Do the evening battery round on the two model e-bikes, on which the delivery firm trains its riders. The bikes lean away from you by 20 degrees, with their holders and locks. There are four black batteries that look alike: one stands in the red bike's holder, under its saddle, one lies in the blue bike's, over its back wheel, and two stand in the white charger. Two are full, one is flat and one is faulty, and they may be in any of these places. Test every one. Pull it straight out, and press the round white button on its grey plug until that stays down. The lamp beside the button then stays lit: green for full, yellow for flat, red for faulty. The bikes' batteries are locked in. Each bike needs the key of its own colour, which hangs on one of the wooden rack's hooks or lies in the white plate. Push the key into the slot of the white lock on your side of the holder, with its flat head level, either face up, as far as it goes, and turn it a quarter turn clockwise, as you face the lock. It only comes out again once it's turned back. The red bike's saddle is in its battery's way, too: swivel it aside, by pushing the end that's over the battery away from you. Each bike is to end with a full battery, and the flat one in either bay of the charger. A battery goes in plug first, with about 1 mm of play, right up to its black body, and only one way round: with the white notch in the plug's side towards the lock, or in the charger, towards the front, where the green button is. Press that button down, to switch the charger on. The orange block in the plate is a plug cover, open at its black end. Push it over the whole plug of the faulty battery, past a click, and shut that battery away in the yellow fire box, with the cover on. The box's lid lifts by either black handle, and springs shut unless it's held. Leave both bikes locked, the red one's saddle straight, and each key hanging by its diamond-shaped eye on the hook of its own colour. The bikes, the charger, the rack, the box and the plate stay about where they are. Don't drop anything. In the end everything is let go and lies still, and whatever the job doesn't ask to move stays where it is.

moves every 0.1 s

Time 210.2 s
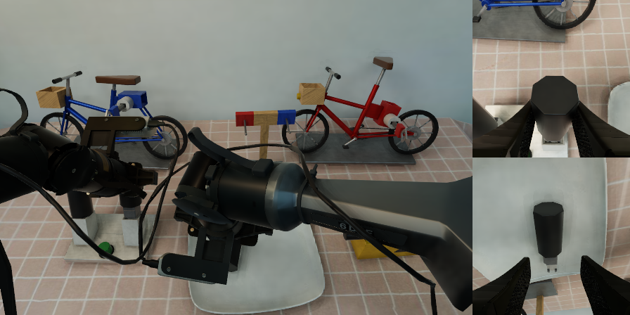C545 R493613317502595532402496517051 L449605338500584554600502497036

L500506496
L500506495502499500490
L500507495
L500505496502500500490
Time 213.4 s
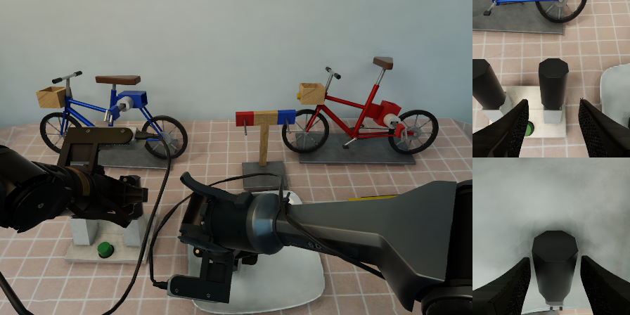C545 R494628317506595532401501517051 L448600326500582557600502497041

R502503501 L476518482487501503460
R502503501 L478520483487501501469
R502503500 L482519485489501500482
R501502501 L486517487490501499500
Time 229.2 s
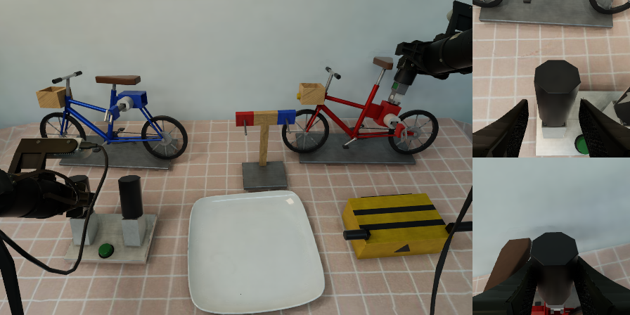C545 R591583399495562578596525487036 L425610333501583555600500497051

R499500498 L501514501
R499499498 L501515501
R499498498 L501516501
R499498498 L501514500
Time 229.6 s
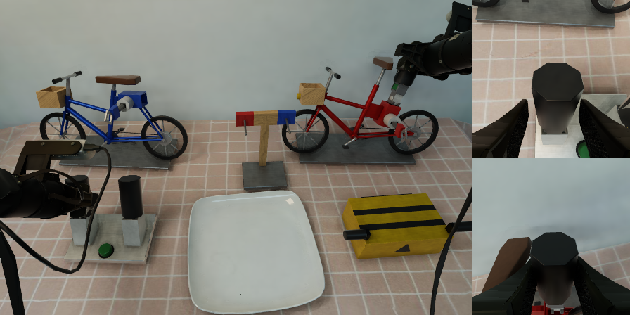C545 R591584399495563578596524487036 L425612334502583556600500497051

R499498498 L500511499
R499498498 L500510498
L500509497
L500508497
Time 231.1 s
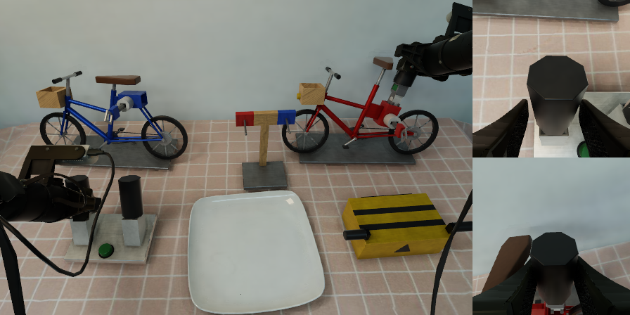C545 R590584398495563578596525486036 L425615333502584554600500497051

R498505499
R498505499
R498503499
hold
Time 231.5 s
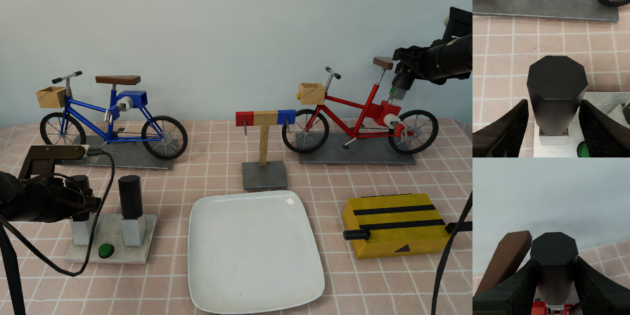C545 R590585398495563578596524486036 L425615333502584554600500497051

hold
hold
hold
R499503500
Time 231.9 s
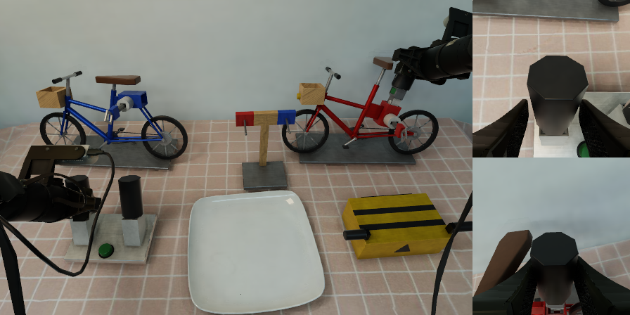C545 R590585398495563578596524487036 L425615333501584554600500497051

R499506500
R498508500499499501490
R498508500
R498509500
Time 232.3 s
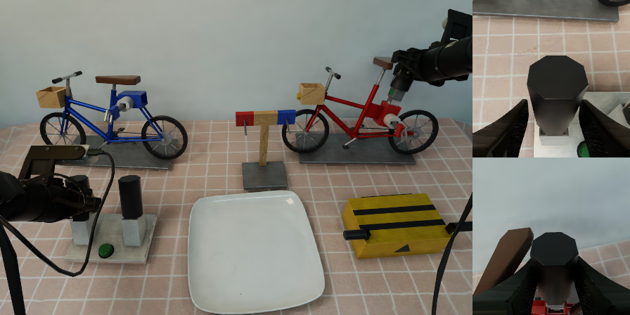C545 R589586397494563578596524488036 L425615333501584554600500497051

R499511498
R498512498
R498510498501500500490
R498508498
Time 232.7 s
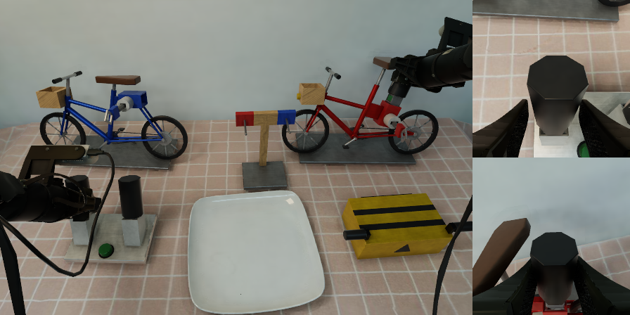C545 R589589396494563578596525488036 L425615333501584554600500497051

R498508498502500500490
R498508497502501500490
R498507498
R498507498
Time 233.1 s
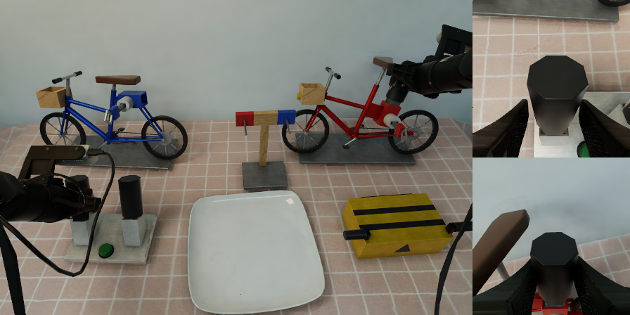C545 R588592395494561579596525488036 L425615333501584554600500497051

R498508499
R498508499
R498507499
R498508499
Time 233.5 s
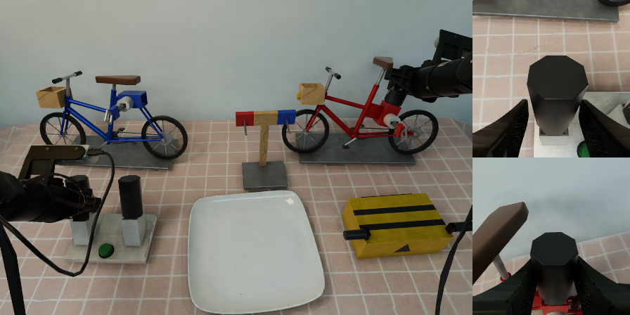C545 R587593394495561579596525487036 L425615333501584554600500497051

R498509499
R498510499
R498511499
R499511499
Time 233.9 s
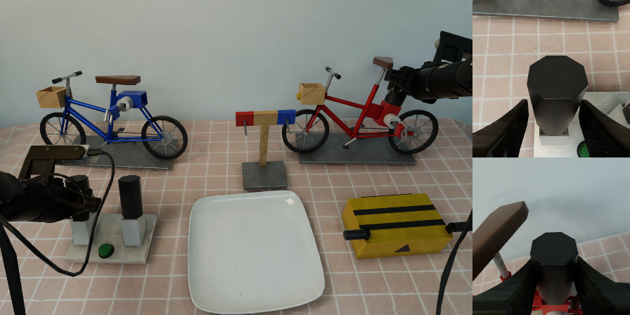C545 R587593394495560580596525487036 L425615333501584554600500497051

R498511500
R498511500
R498511500
R498511500
R498510500
R500500500500500500490
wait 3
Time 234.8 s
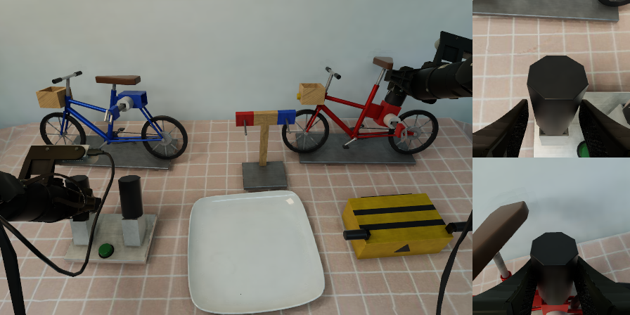C545 R587593394495560580596525488036 L425615333501584554600500497051

R500501500500500500521 L500500500500500500460
R500501500500500500521 L500500500500500500460
R500501500500500500518 L500500500500500500462
R500503499 L499500500500500500465
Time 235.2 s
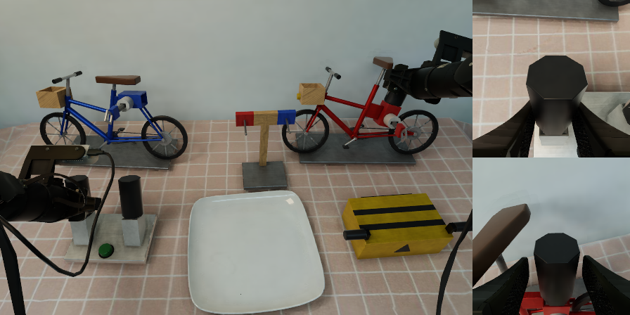C545 R587593395495559581596525488055 L425615333501584554600500497036

R500503499 L500500500500500500465
R500503499 L500500500500500500464
R500502499
R499504503505502500500 L500501501
R499505504506502500500
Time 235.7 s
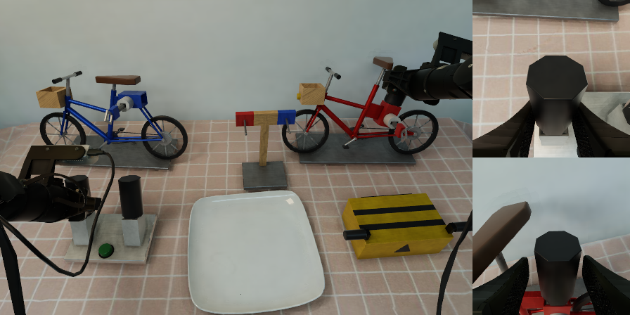C545 R587594395496557582596525488055 L425615333501584554600500497036

R500503505507502499500
R500501505506502499500
R500500504504501499500
R501500502
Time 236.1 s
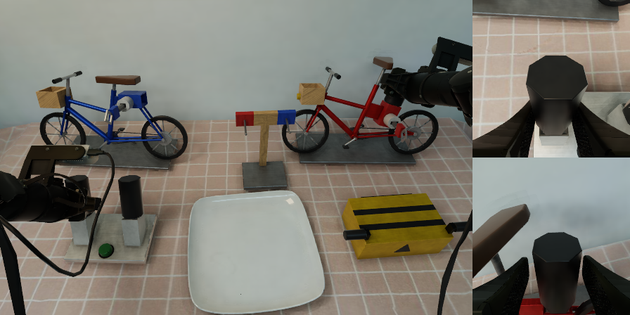C545 R587594396497552585596526487055 L425615333501584554600500497036

hold
hold
hold
L500500500501498501490
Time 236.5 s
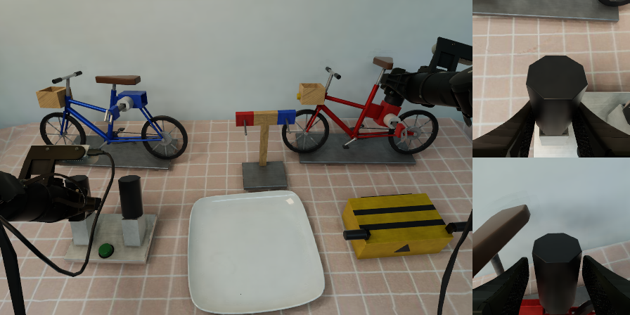C545 R587594396497552585596525488055 L425615333501584554600500497036

L500499500502496501490
L500498501502498501490
L499497501501501499490
L499496501501503499490
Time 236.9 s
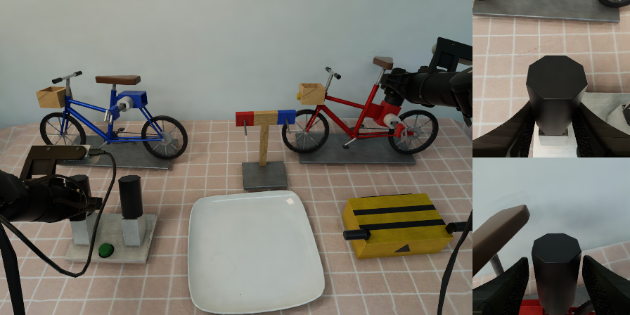C545 R587594396498552585596525488055 L425615334501584555600501497036

L500494502501504498490
L501492503501501499490
L501489505501499500490
L500490504
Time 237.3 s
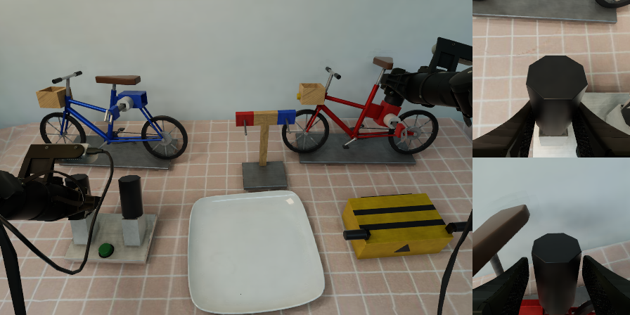C545 R587594396498552585596525488055 L425614334502584554600500496036

L499488505
L500487506
L500485507
L500485506
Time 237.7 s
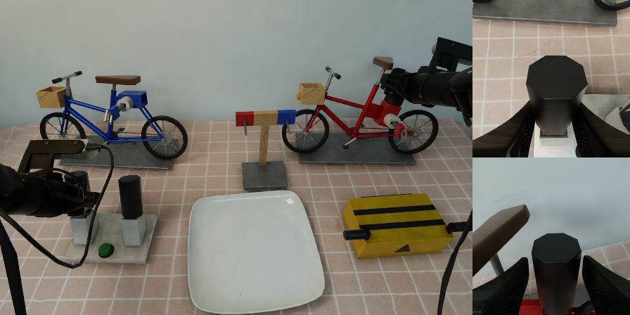C545 R587594396498552585596525488055 L425613335502585553600500497036

L500485507
L500484507
L500483508
L500483507
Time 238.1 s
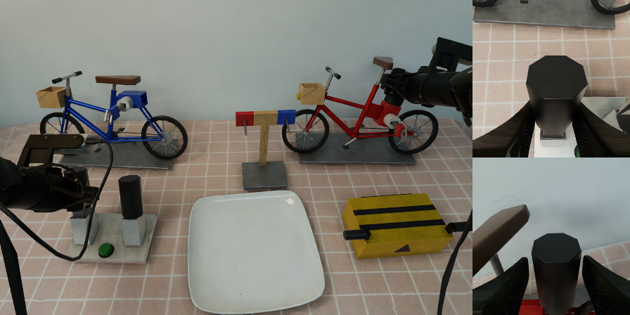C545 R587594396498552585596525488055 L425611336502585553600500497036

L500483507
L500482507
L500481508
L500482507
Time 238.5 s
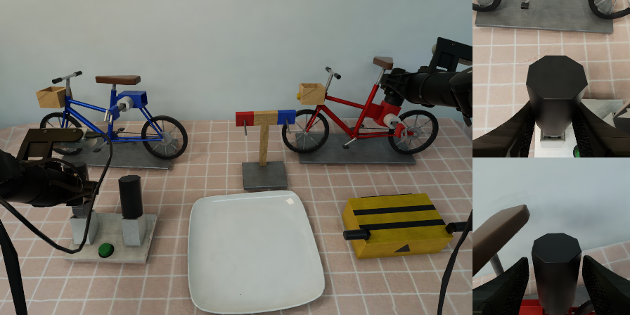C545 R587594396498552585596525488055 L425609337502585552600499497036

L500482507
L500481508
L500480508503499501490
L499481507
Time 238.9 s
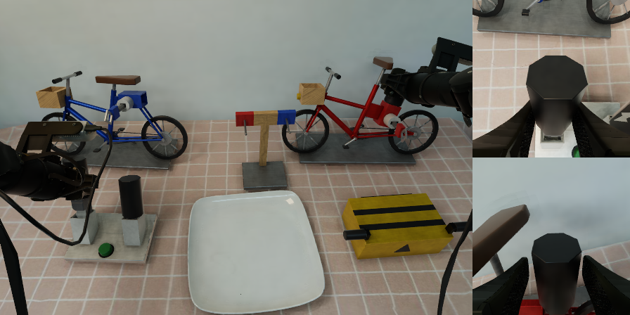C545 R587594396498552585596525488055 L425607338502585552600500497036

L499482507
L500482507
L500481507
L500483506
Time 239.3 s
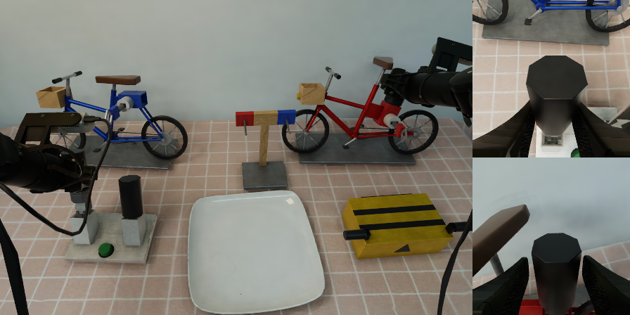C545 R587594396498552585596525488055 L425604340501585553600500498036

L500487503
L500490501
L500491500
L500491501
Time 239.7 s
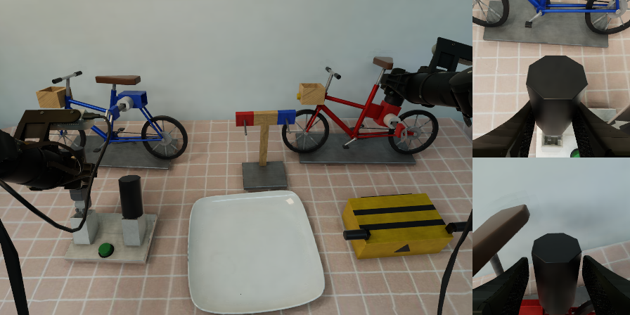C545 R587594396498552585596525488055 L425603341501585553600500498036

L500491501
L500492501
L500494500
L500496500
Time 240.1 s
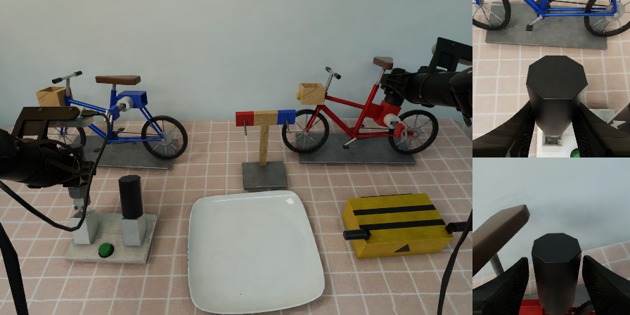C545 R587594396498552585596525488055 L425602341501584554600500497036

L500498500
hold
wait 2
R500495492 L502485500500503502490
R500490483 L504470500500505504490
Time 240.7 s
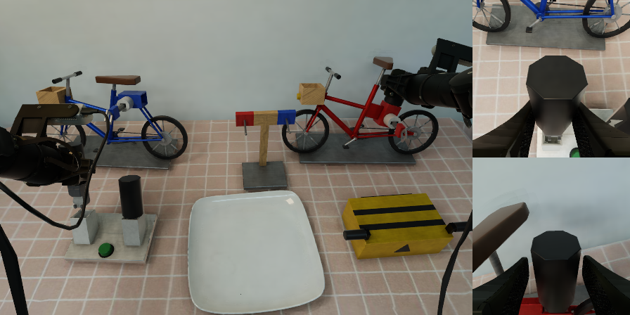C545 R587595395497553585596525487055 L426599341501584555600501496036

R500488481 L504468500500505504490
R500478476501499499500 L506479498500508507490
R500473470501498499500 L509492494499512509490
R501475472 L510498494499512509490
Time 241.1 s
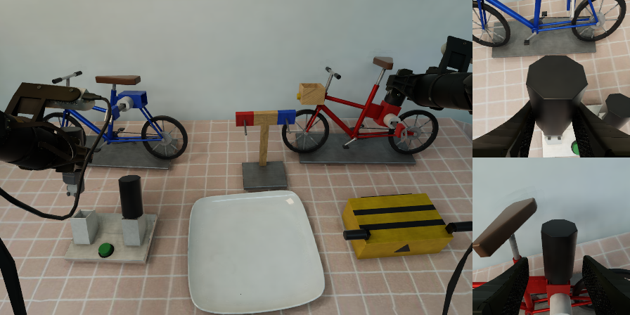C545 R586590388497553585596525488055 L428592341500583555599507489036

R499475484501491495460 L511498493499515512490
R496476495501484492460 L513498492500517514490
R494476500500479488460 L514499491500519516490
R494473501501478487478 L513499490500520517490
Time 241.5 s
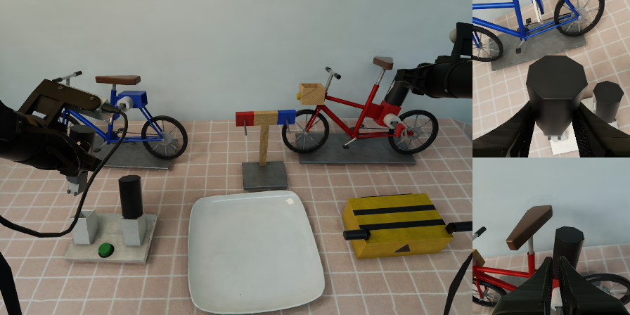C545 R584582385487552584598517504003 L433589339499583556593522469036

R496475499500478486494 L512501490500520518490
R499480496499478485500 L512501489500520518490
R498491500499482488500 L512500490500520518490
R496499505499486490500 L511500490500520518490
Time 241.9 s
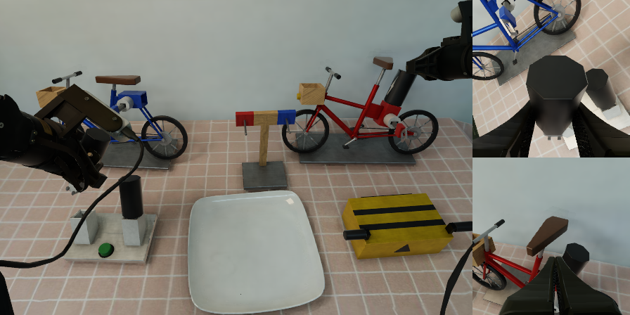C545 R583576386477554581597503526000 L437588336496581558577539450036

R493508512499492494500 L511499490501520518490
R491513516499496497500 L510500490501520518490
R487510512499500499500 L510499490501520518490
R484504507500503499500 L510499491501520518490
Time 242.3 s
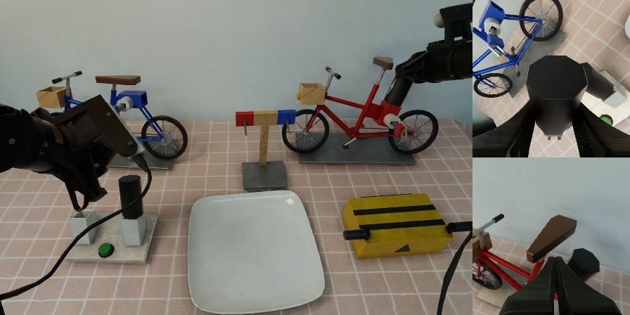C545 R580580390475556579595500530000 L442586334495579562556553437036

R484498503500508500500 L510499491502520518490
R485497501501512500500 L510499491502519518490
R481497501500513501500 L509498492503519519490
R477498502500513501500 L509498492503519519490
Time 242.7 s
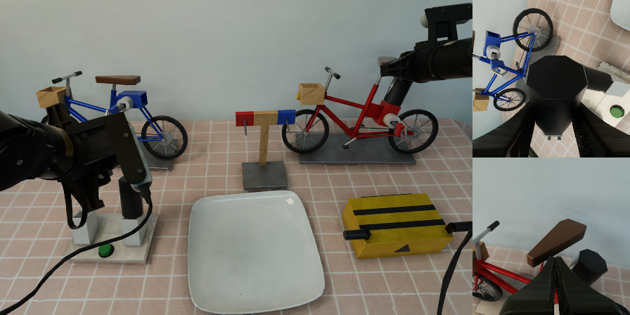C545 R577580391487557581599499517000 L446584331494575566531564430036

R477499505500513502500 L509497492503519519490
R480499507501514502500 L509498492503519519490
R486500510501514501500 L509498492503519519490
R491500513502514501500 L509498493504519519490
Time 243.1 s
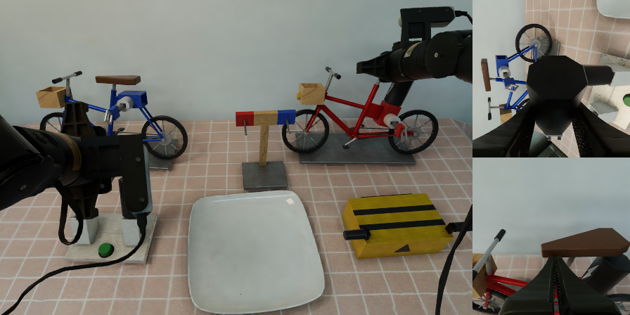C545 R571581393498557582600500502000 L450581329495570571503571430036

R496499511502509500500 L509497493504519519490
R499498506501505500500 L510497493504519520490
R501493488 L509497493504518519490
R502489473 L508498493504516518490
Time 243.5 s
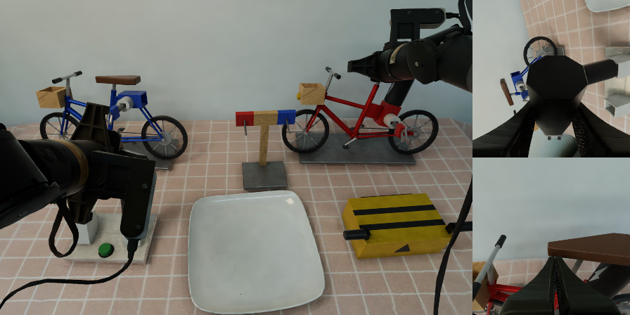C545 R569582392503557582600500497000 L454578327498565576475573437036

R501487470 L505500495503513514490
R494482468500499501500 L505500495503511513490
R487480466499497502500 L505500495503511513490
R482482462497496503500 L506500495504512514490
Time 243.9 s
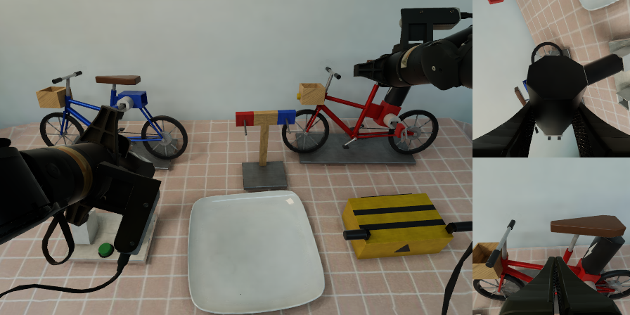C545 R567577382501558581600501498000 L457576326501561579459572445036

R487488471497497502500 L503502496503508511490
R483491473495495503500 L503502496503508511490
R477493472493492503500 L504501496503509511490
R471493468492490504500 L505500496503510512490
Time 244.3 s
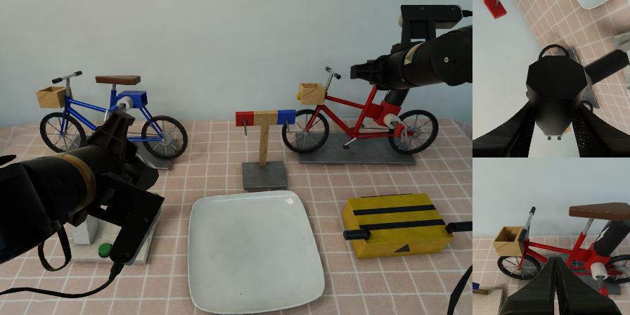C545 R560575373494563578600505504000 L459575325503558582447570453036

R476494474493492504500 L503501497502508511490
R475494474494491504500 L503501496503508511490
R472494472494489505500 L504501495504509512490
R469493468494487505500 L505500495504510513490
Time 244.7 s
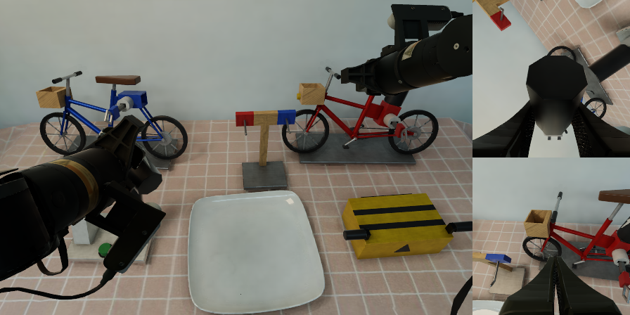C545 R551573365482567572598511515000 L461574324506554584436567462036

R475494475495490504500 L503501496503508511490
R474494475496490504500 L503501496504508512490
R472494473496488505500 L504501495504509513490
R468493469495486506500 L506500495505511514490
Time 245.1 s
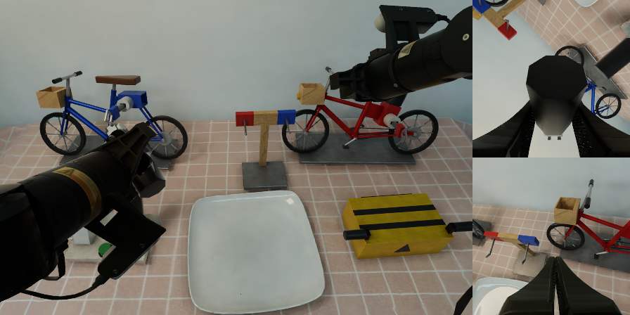C545 R542571358470569566595517526000 L464572322510551585427562472036

R465491467495484507500 L507498495506511515490
R464491467496484507500 L508498494507512515490
R467491468497484507500 L507498494507511514490
R467490468497484507500 L507498494507511514490
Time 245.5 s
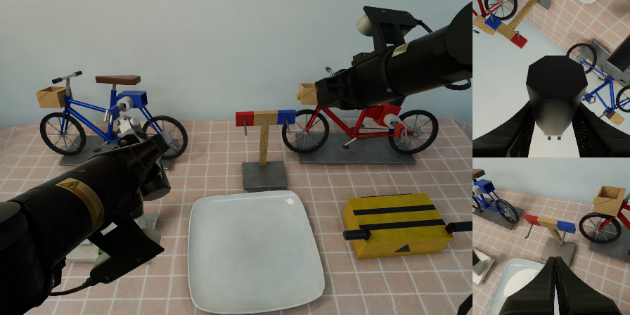C545 R532569350455569558589525539000 L467570321515546587418555485036

R466489468498483508500 L508498493507512515490
R468490470498484508500 L508499494507511515490
R468489469499484508500 L508499493508511515490
R467487468499483509500 L509498493509511515490
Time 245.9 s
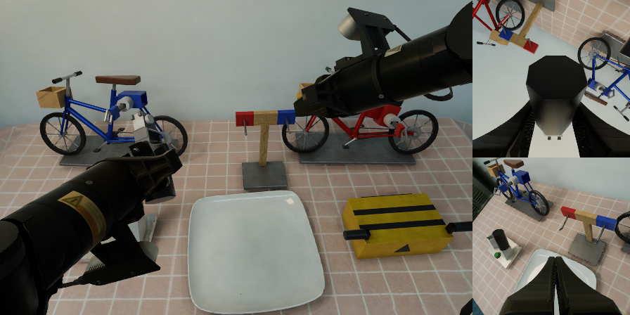C545 R520566340439564546577534554000 L472568318523541588410544503036

R471487471499485508500 L507498493508510514490
R470486470500484510500 L508498493509511515490
R469484469500484511500 L509497492510511515490
R473485472501485510500 L507498493509510514490
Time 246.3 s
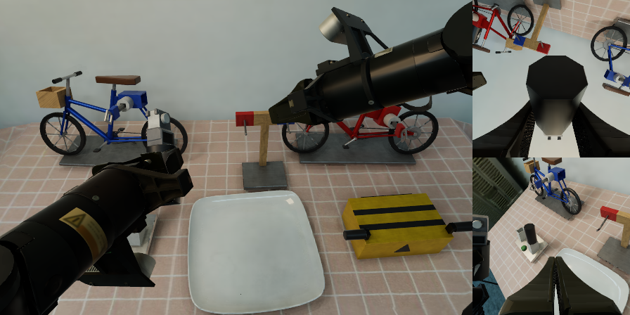C545 R510562332425557535563542566000 L476566315530536588407533518036

R474483472501485511500 L508498492510510514490
R476483473502486511500 L507498492510509513490
R477483474502487510500 L508498493509509513490
R484487480502490507500 L504499496507506510490
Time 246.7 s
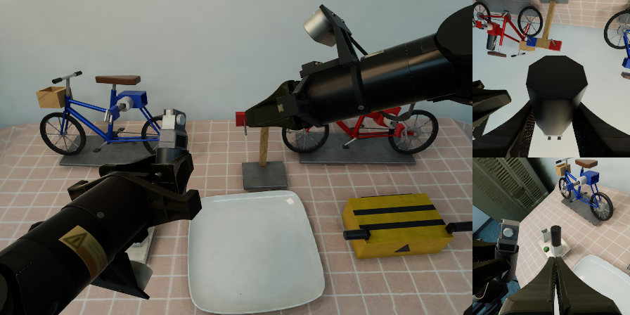C545 R503559326417548526550546573000 L479564312536531588407523530036

R487488482501492507500 L500502499504503508490
R489488484501493506500 L498504500502501505490
R490489485501493506500 L498504501502500504490
R491489486501493506500 L498505501501500504490
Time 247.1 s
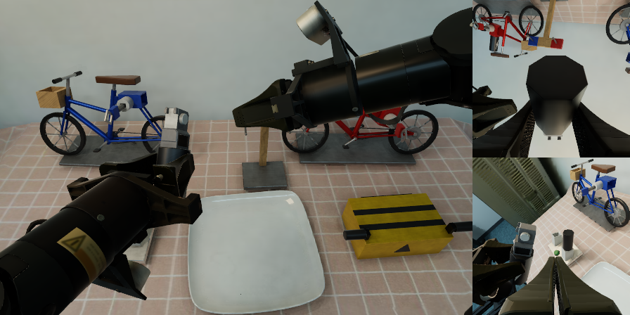C545 R499555323412542521541548577000 L480564312538530588408518533036

R493490487501494505500 L498505501501500504490
R493492487501495504500 L498504501501500503490
R494493488501495504500 L498503501
R494493488501495504500
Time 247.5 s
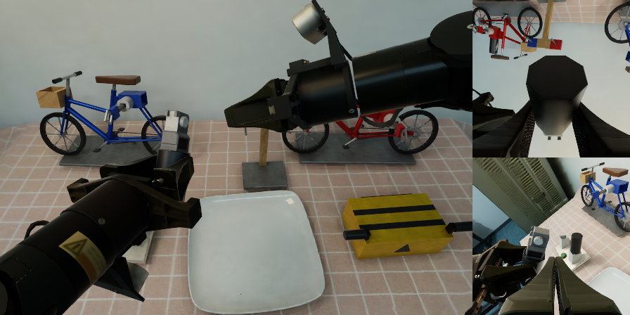C545 R496554321409538518536549579000 L480565312537530588407516534036

R495492489500495504500
R497494491500496503500
R498496492500497502500
R499497494
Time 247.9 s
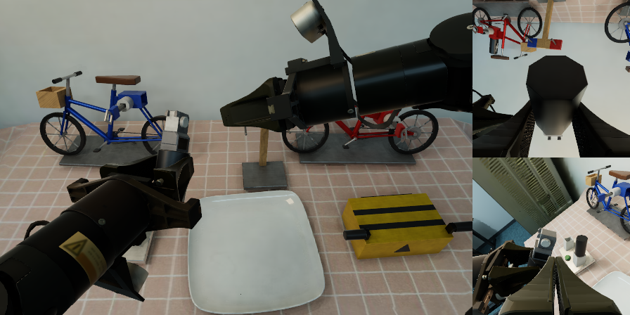C545 R495552319408535517534549580000 L480565312537530588407516534036

R499498494
R500498495
R500498495
R500498495
R500498496
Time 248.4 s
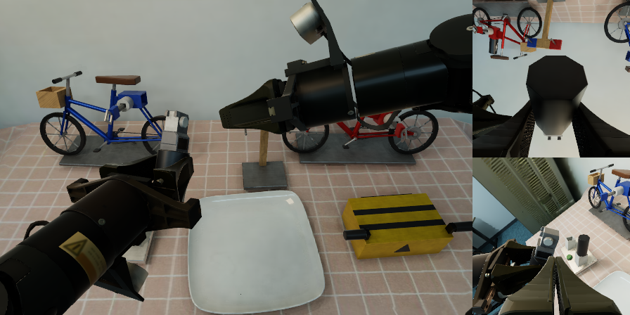C545 R495552319408535516532550581000 L480565312537530588407516534036

R500498498
hold
hold
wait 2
R488502500499500499500
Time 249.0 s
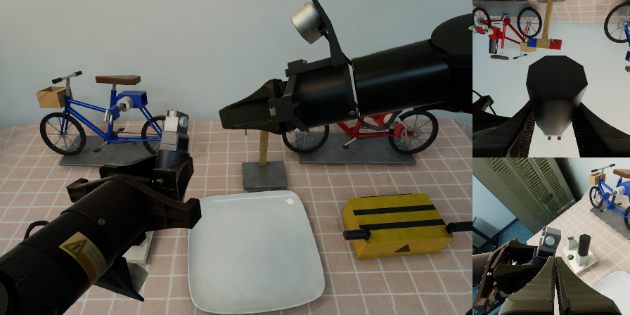C545 R495552318407535515532550581000 L480565312537530588407516534036

R478504501
R478504502
R480507507
R482508508499502498500
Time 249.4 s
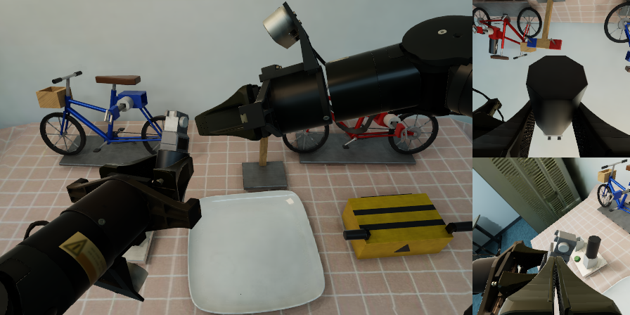C545 R488552316407535512530551581000 L480565312537530588407515534036

R484507509499502498500
R485507508499502498500
R488507508
R490507508
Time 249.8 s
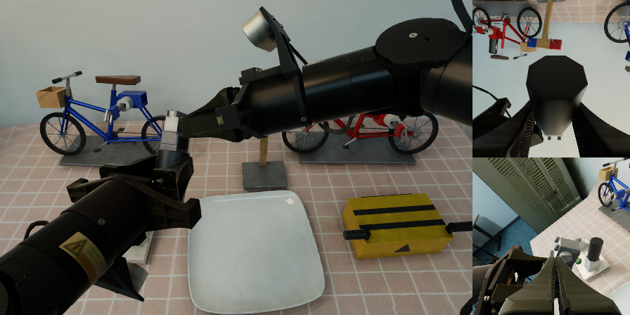C545 R484554317407536512530551580000 L480565312537530588407515534036

R491507508
R491507508
R490506508
R492506508
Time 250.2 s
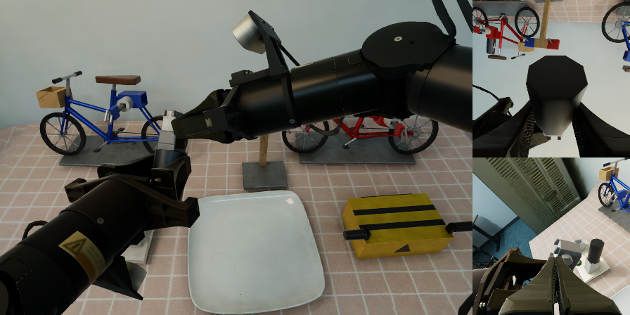C545 R481555317408536513531551581000 L479565313536530589407515532036

R494506507 L502499499
R496505506 L504499498
R497505506 L504499498
R497506506 L504499498
R497506506 L503499498
